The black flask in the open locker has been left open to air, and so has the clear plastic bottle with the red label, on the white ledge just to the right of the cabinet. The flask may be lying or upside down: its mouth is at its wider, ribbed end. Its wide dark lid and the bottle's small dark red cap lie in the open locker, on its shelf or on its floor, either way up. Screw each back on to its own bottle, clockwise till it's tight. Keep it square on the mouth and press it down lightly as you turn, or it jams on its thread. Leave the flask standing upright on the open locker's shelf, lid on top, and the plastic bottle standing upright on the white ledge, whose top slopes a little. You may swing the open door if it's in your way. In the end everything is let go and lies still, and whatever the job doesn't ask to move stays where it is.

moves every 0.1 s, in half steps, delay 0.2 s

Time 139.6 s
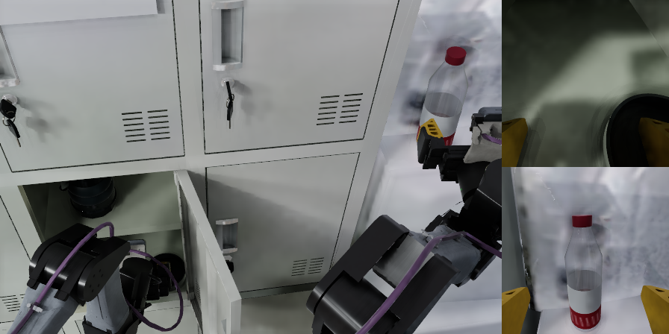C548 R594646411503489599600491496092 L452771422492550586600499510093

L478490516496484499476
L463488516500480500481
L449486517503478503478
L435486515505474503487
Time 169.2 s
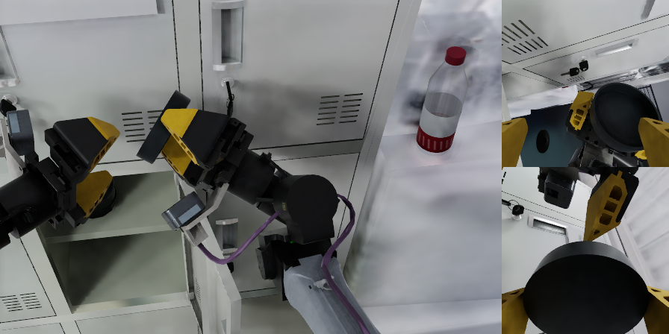C548 R482612370413458525523420444086 L468623368568505573525404484093

R508502499537516490490 L484560522506476530500
R509502501539518489490 L480560523509474533500
R507500502533516491490 L484554520508476529500
R509500501535516491490 L478560524508474531500
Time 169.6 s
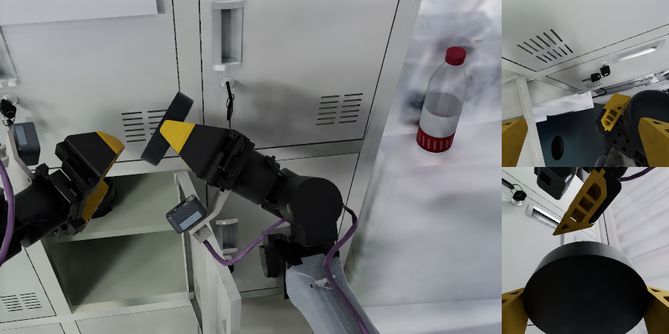C548 R483612369412458523514433427086 L467632371561513578537408486093

R509498501537518490490 L475560527511472532500
R509498501533516491490 L478554524509476528500
R505496503523512494490 L477560527508474531500
R503496503513508496490 L475560527511472534500
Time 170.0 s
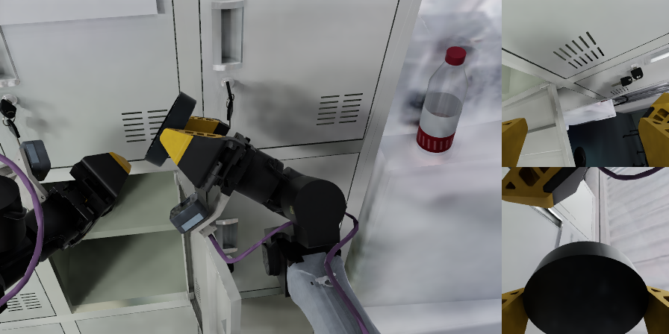C548 R484612368411459521506445417086 L464644374550520584551415489093

R504498505506506498490 L480550523512476530500
R504496505504506499490 L477556527511474532500
R504496505 L476556529513470534500
R504496505 L478546524511474528500
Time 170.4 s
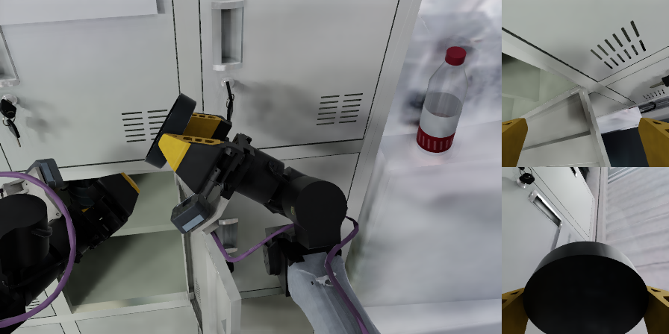C548 R484612368411459520503451413086 L462656378538526589565424494093

R504496505 L477552525512472530500
R503498503 L471550526513470532500
L478540522513474527500
L476546523513472532500
